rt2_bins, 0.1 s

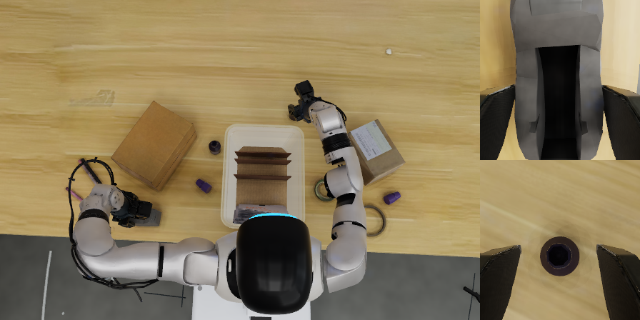R 446 -87 77, 54 24 -81, 41 -91 -1, 45. L 136 341 40, -3 -13 -99, -99 11 1, 50. Camera -42 50 1091, 30 2 -95, 3 -100 -1

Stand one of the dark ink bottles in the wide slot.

0 128 128 128 128 128 128 115 134 116 142 128 135 134 148
